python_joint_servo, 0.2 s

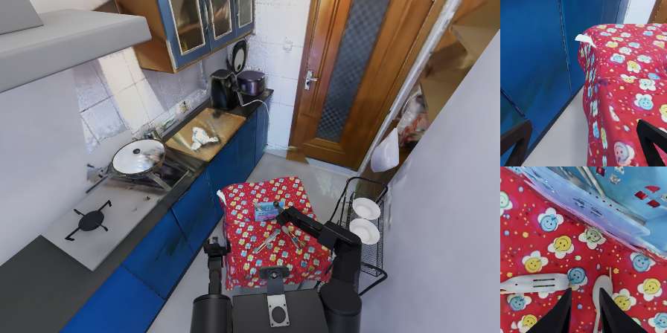R joints -56 31 74 -79 -67 -12 62, 535 -136 96, 27 21 -94, 54 -84 -3, 25. L joints -5 -6 1 104 6 1 -33, 438 241 97, 92 2 -39, 2 -100 0, 99. Camera -116 79 1253, 70 -4 -71, -7 -100 -1
right.servo_j([-0.986, 0.549, 1.285, -1.374, -1.161, -0.212, 1.075])
right.gripper.move(0.025)
left.servo_j([-0.082, -0.104, 0.016, 1.820, 0.102, 0.019, -0.570])
left.gripper.move(0.099)

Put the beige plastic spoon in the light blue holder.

right.servo_j([-1.005, 0.555, 1.309, -1.369, -1.184, -0.261, 1.195])
left.servo_j([-0.078, -0.104, 0.017, 1.826, 0.104, 0.019, -0.579])
